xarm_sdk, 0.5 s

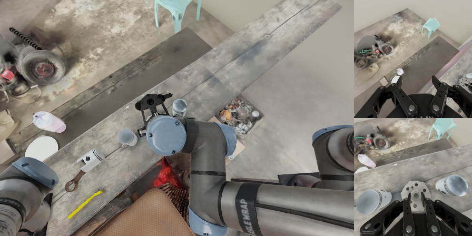R 289 44 55, 36 13 -92, 32 -95 -1, 33. L 375 545 408, 45 -3 -89, -3 -100 2, 87. Camera 110 -5 646, 32 -5 -95, -6 -100 3
right.set_servo_cartesian([288.9, 44.1, 55.3, -179.3, -22.5, 18.5])
right.set_gripper_position(319)
left.set_servo_cartesian([375.5, 544.7, 408.2, 178.7, -26.9, -1.2])
left.set_gripper_position(849)

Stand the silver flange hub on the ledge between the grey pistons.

right.set_servo_cartesian([296.3, 50.0, 36.5, -179.1, -22.6, 18.3])
right.set_gripper_position(0)
left.set_servo_cartesian([375.5, 544.7, 408.3, 178.7, -26.9, -1.2])
